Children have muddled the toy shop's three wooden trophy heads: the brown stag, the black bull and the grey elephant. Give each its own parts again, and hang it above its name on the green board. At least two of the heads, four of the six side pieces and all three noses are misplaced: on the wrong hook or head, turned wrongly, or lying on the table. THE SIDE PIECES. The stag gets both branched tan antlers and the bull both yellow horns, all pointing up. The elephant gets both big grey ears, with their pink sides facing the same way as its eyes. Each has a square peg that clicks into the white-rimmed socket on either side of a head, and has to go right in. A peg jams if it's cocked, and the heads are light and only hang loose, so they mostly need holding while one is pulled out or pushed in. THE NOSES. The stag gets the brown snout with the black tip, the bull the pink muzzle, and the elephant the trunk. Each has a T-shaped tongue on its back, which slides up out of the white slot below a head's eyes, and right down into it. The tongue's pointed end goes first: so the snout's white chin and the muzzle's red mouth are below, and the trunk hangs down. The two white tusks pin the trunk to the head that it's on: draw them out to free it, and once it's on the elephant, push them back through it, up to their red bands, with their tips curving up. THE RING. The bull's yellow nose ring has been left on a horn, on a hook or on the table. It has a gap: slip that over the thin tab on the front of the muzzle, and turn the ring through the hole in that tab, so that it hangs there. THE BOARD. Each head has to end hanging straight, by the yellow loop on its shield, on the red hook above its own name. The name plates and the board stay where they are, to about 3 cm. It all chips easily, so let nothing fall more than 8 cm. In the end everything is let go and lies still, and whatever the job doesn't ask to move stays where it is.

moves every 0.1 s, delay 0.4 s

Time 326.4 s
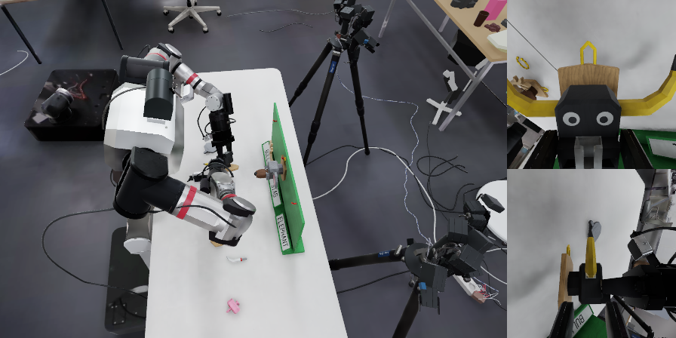C555 R457788451488557581486418556028e482714350 L465795472513581443562538569056e406710530

L500500499506539473490
L500499499506539472490
L500499500507539473490
L499500499507539473490
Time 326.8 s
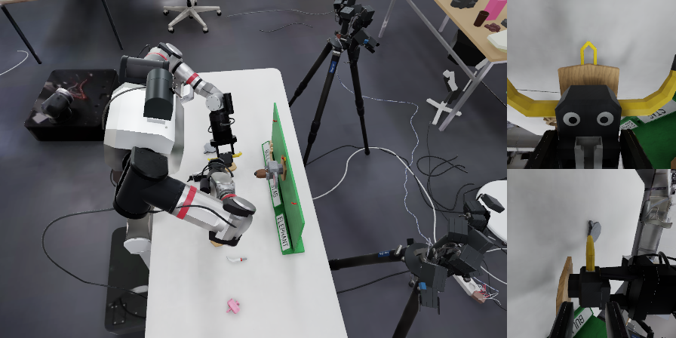C555 R457788451488557581486418556028e482714350 L465795472513581443598497518056e407710531

L500500499506540473490
L500500499506540473490
L500499500506539473490
L499499500506539473490
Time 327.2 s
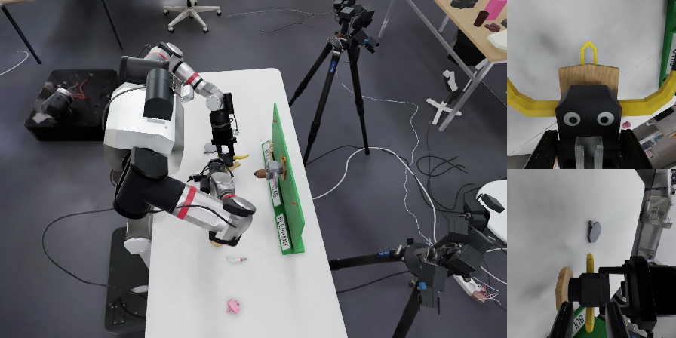C555 R457788451488557581486418556028e482714350 L465795472513581443580458457056e408709531

L499499499506540473490
L500500498506539473490
L500499499506539473490
L506496502505517479490
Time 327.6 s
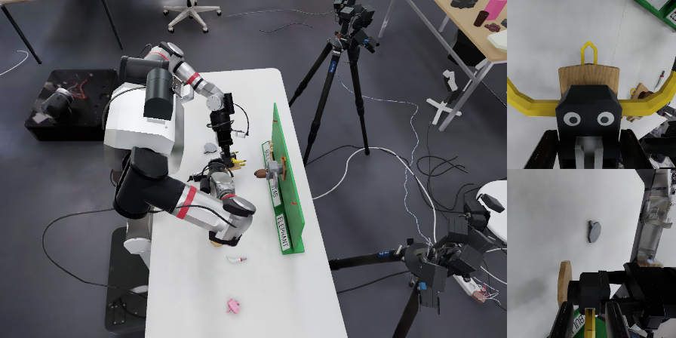C555 R457788451488557581486418556028e482714350 L465795472513581443517442420056e408709531

L512492504503495484490
L511492506502490486490
L511492506501490486490
L512491506501489486490
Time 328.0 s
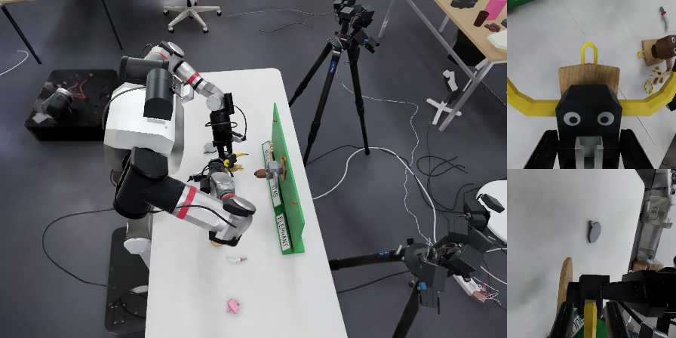C555 R457788451488557581486418556028e482714350 L465795472515581444451457425056e408708531

L511491505501489486490
L512491505501489486490
L512491505501489486490
L513491505501489485490
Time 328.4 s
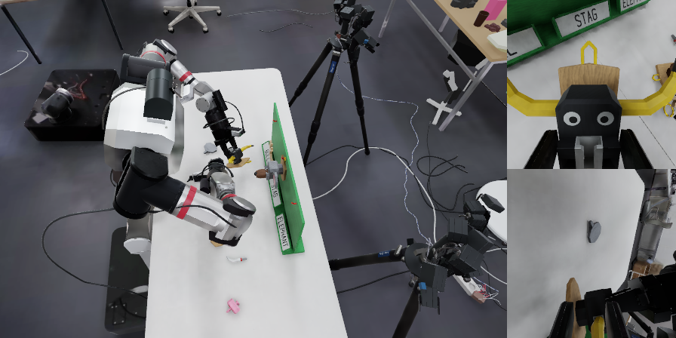C555 R457788451488557581486418556028e482714350 L472791475540577450453471417056e400707531

L513491506501488485490
L513491507501488486490
L513491507501489486490
L513491507501489485490
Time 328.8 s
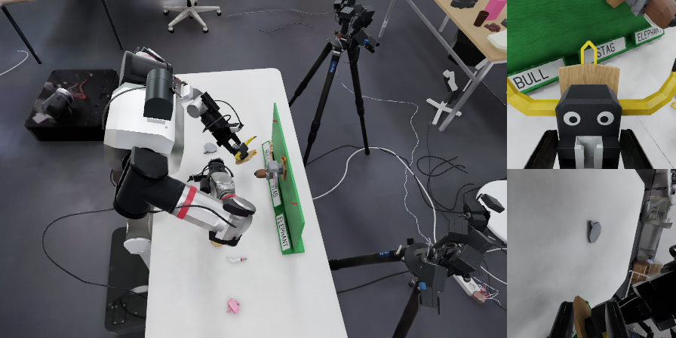C555 R457788451488557581486418556028e482714350 L478788477563566459461482410056e387713524

L512491507501488485490
L512491507501488486490
L513491507502489486490
L513491508502489485490
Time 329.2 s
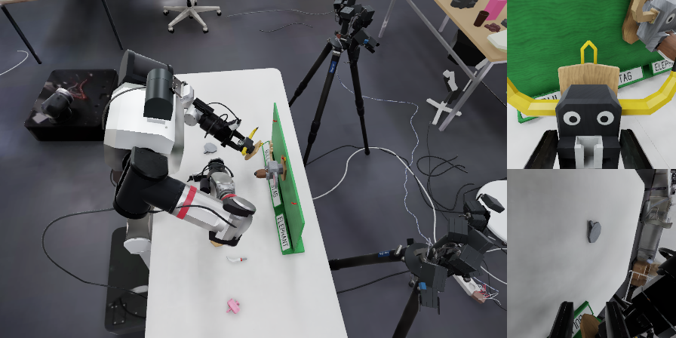C555 R457788451488557581486418556028e482714350 L484784479582550472473492404056e377722510

L514490507501489485490
L514490507501489485490
L514490507501489485490
L514490506501489485490
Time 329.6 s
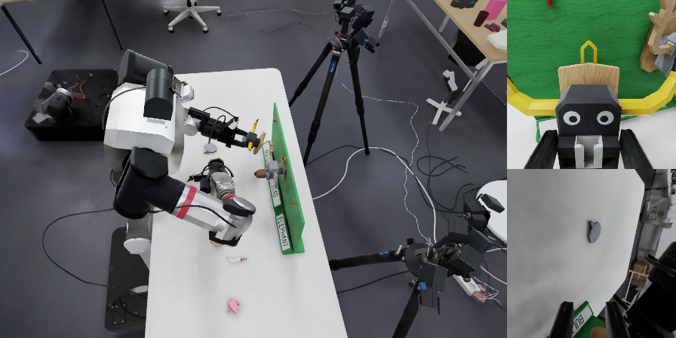C555 R457788451488557581486418556028e482714350 L489780482594531488488498401056e373729496

L514489506502489485490
L508493504501494492490
L503498501
hold
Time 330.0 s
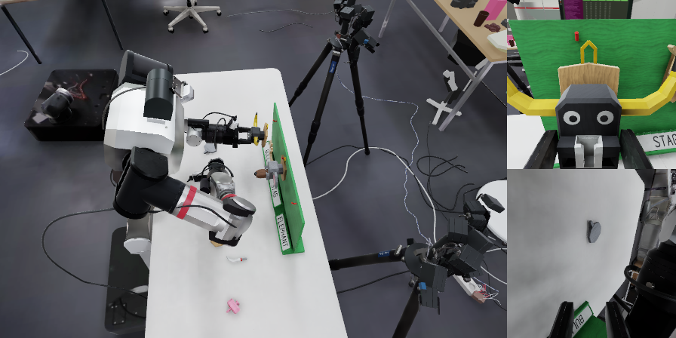C555 R457788451488557581486418556028e482714350 L495776485599510504504501400056e376736484

hold
hold
hold
L504499502499500499490
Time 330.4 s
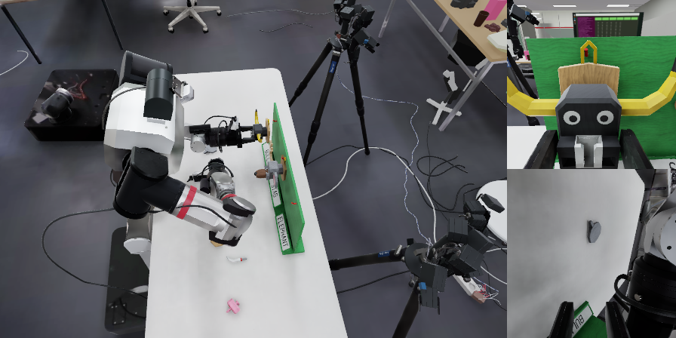C555 R457788451488557581486418556028e482714350 L498774486599500511511502401056e381739479

L508500503499500498490
L509500503499500498490
L508500502
L507500502
L507501502e507501509
L505501501e506500510
L504500499
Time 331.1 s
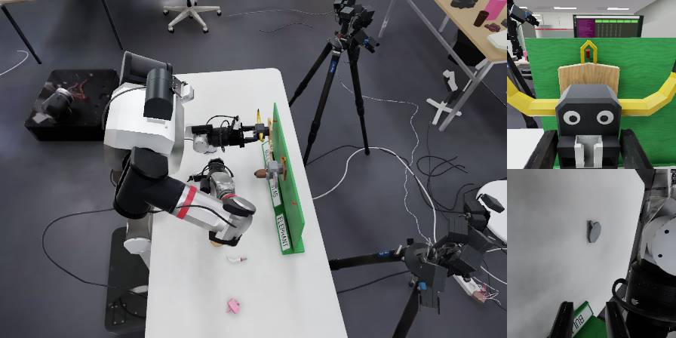C555 R457788451488557581486418556028e482714350 L501774487599498511511500401056e383740480

L504501499
L505501500
L504501500
L503501501
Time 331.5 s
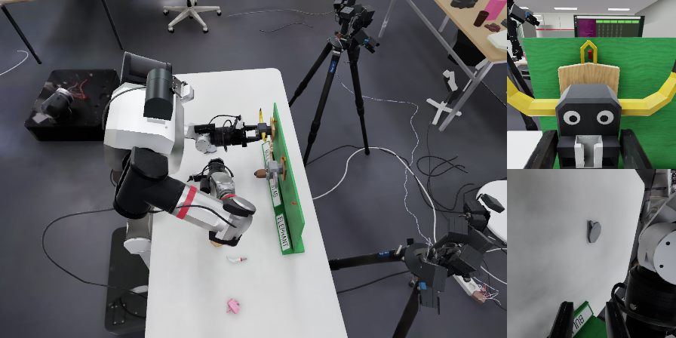C555 R457788451488557581486418556028e482714350 L503774488599498511511500401056e386741482

L502503501e505500508
L502503501e505500509
L502503499
L502503499
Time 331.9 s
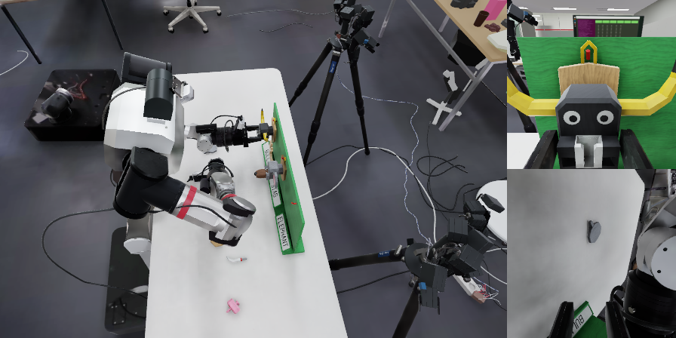C555 R457788451488557581486418556028e482714350 L505774487599498511511500401056e387741483

L501504499
L501502499
L500502500
L500503500e504499507
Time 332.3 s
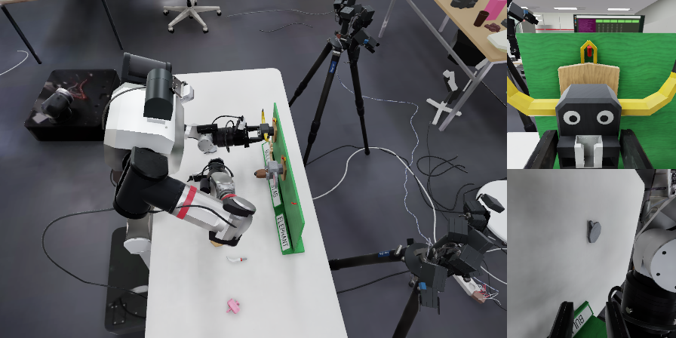C555 R457788451488557581486418556028e482714350 L506775488599498511511500401056e389741485

L500504499e504499508
L501504499
L500503499
hold
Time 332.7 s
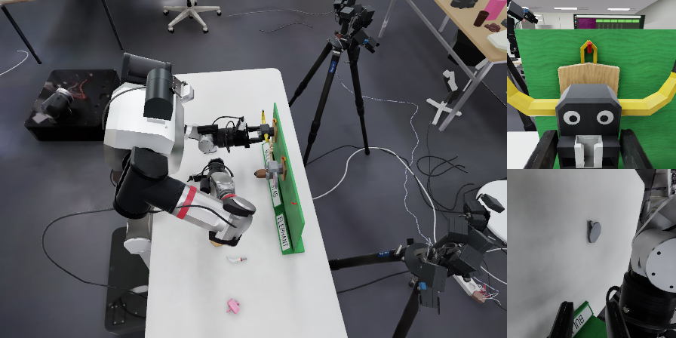C555 R457788451488557581486418556028e482714350 L506777488599498511511500401056e390741485

hold
hold
hold
L499501500499500500514
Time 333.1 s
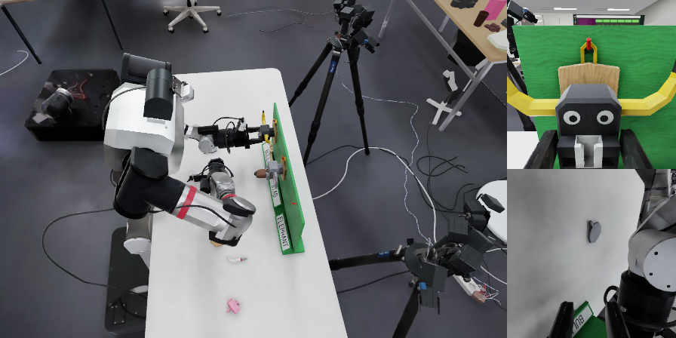C555 R457788451488557581486418556028e482714350 L506777488599497511511500401056e391741487

L500501500500500500514
L500501500500500500512
hold
hold
hold
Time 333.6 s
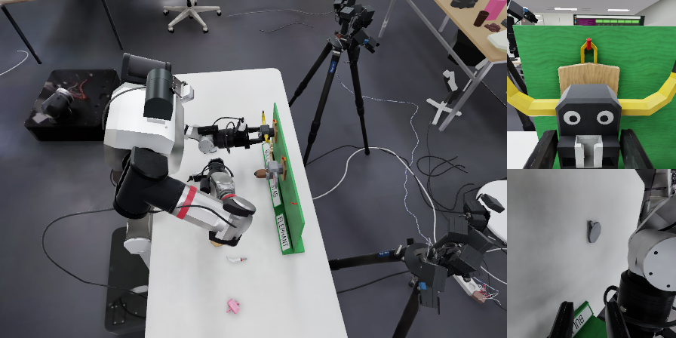C555 R457788451488557581486418556028e482714350 L506777488599497511511500401062e391741487

hold
L487492498
L475484497
L468484497
L468484497
L481492498
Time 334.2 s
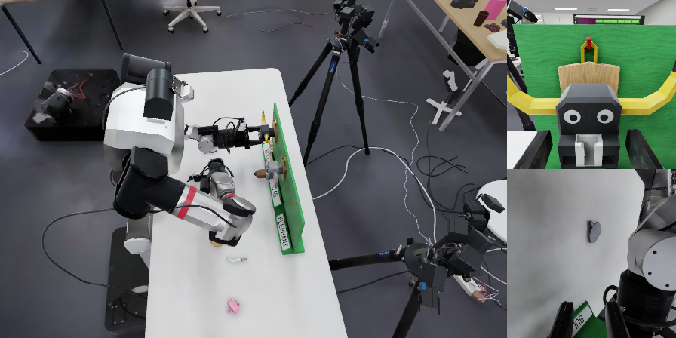C555 R457788451488557581486418556028e482714350 L505777487599497511511499401069e389741487

L494499500
hold
hold
hold
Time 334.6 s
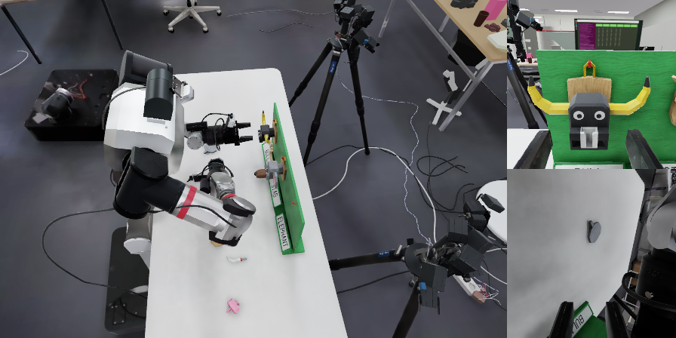C555 R457788451488557581486418556028e482714350 L494770486599497511511499401069e378736487

R501500500500502500500e499501499
R504500501500506502500e497504498
R507500503501512505500e494508496
R513499504502519508500e492511495
R515497503504523510500e489513494
R519496501505526511500e487515492
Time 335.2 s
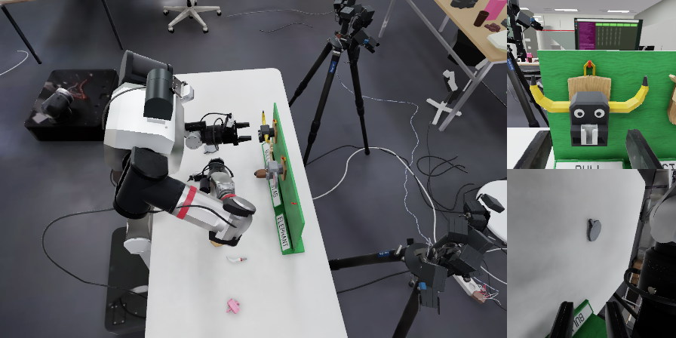C555 R457788451490557581487418556028e482714350 L494770486599497511511499401069e377736487

R522494499507529512500e485517492
R524492496509531513500e483517492
R524491492511532514500e482517491
R525489488513532513500e482516491
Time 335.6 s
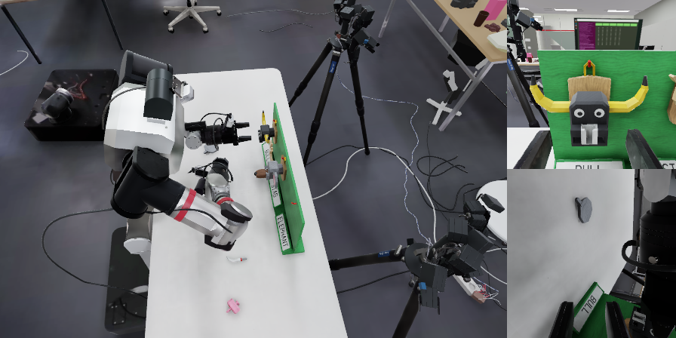C555 R463787452507554584514416553028e478719348 L493770486599497511511499401069e377735487

R523489484513530512500e482514492
R521489482513528512500e483513492
R518490481513525510500e484511493
R515492482512521507500e487509495
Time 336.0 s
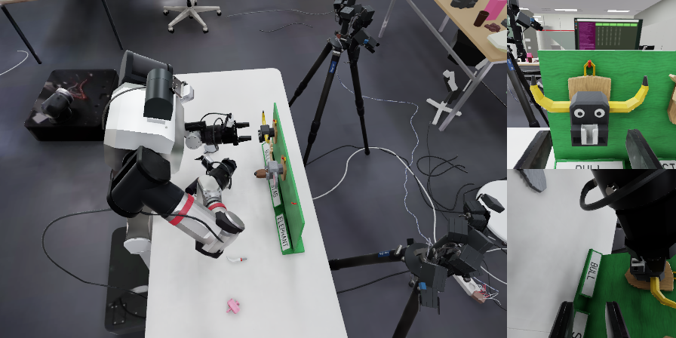C555 R474783449537546581550417525028e471725344 L493770486599497511511499401069e377735487

R511494486509516505500e490506496
R506496491505509503500e494504497
R502498496502503502500e497501498
R502500498
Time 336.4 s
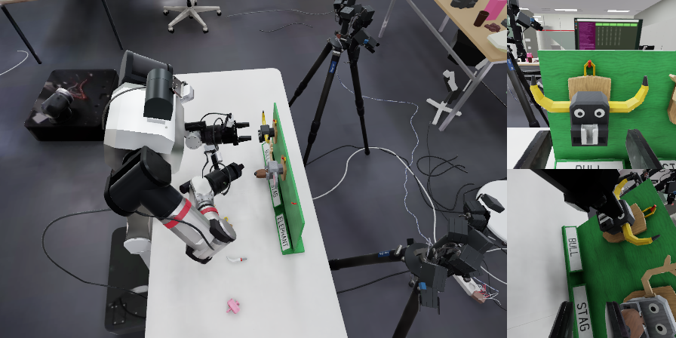C555 R483779442560538570564425486028e465730342 L493770486599497511511499401069e377735487

R502501498
R501501498
R501501498
R501501498
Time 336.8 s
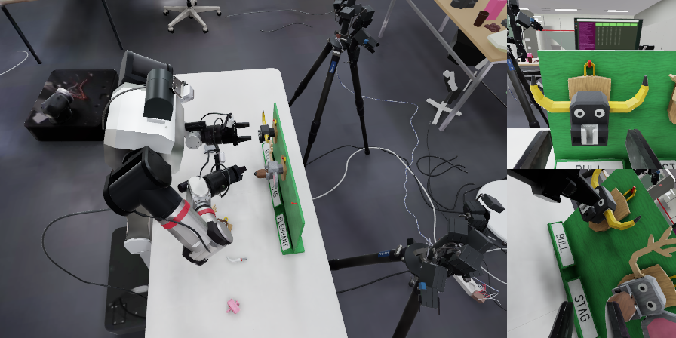C555 R485777439566536566565429474028e463732341 L493770486599497511511499401069e377735487

R501500499
hold
R504498502503504501500e497503503
R513492507510513506500e491510512
R523485512519524512500e484517523
R530484510526533517500e477521531
R531488502529539520500e472521536
R528496492529541521500e471517537
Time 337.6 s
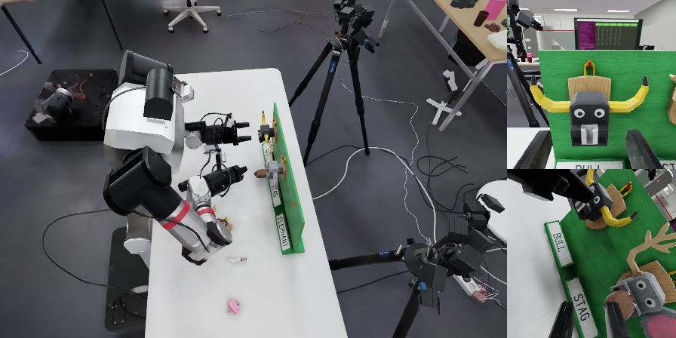C555 R487776440569535563565432467028e461733342 L493770486599497511511499401069e377735487

R519503487526539520500e472513534
R510508485519532517500e477508528
R504507490511519510500e486504517
R501504496504507504500e494501506
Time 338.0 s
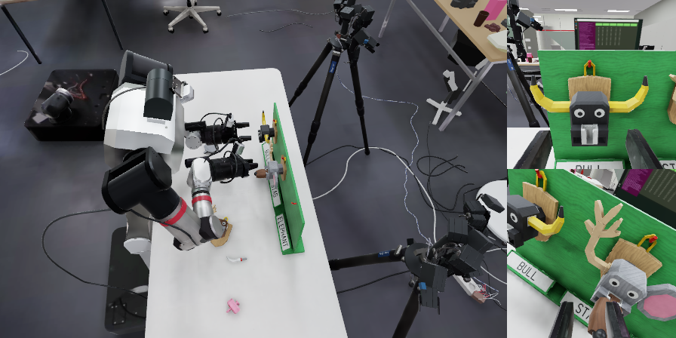C555 R499771441586535536547471417028e452741354 L493770486599497511511499401069e377735487

hold
hold
hold
hold
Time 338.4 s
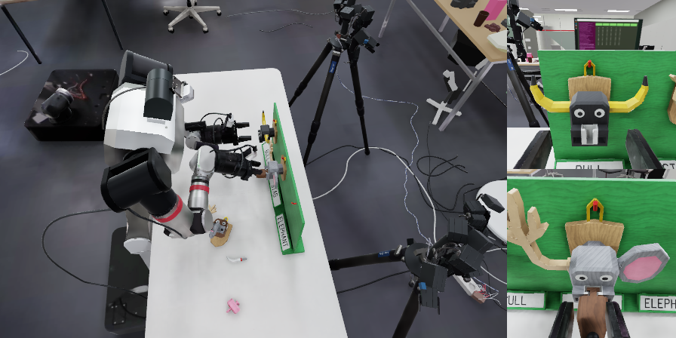C555 R503773436588546512514500401028e444744364 L493770486599497511511499401069e377735487

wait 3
R502501499500501500539
R503502499500501500539
R504503499500500499525
R505503500501500499507e511496499
R506502500e514495500
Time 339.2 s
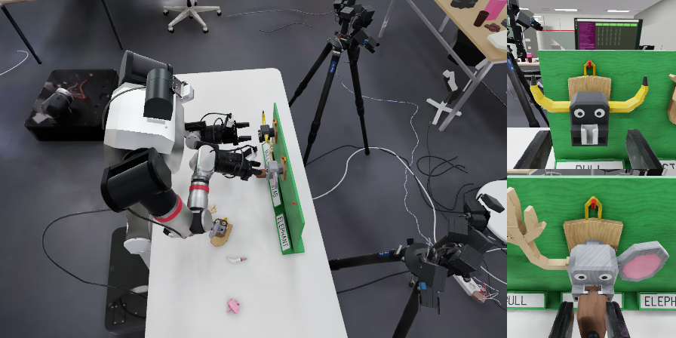C555 R503773436587547512513501401035e444744364 L493770486599497511511499401069e377735487

R506502500
R507504500
R509505501
R511504501
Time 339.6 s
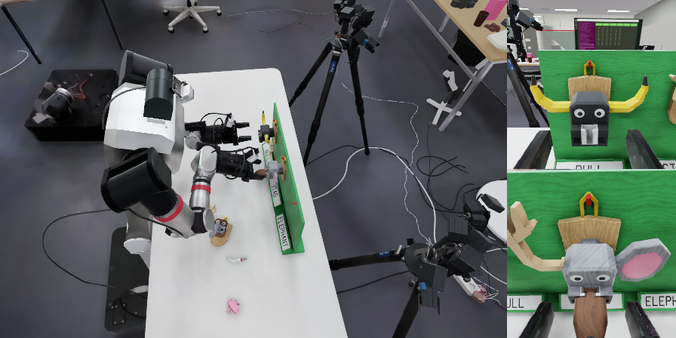C555 R505774436588547511512502401067e446743364 L493770486599497511511499401069e377735487

R511504502e514494503
R511504502e515493503
R512504501
R508504501
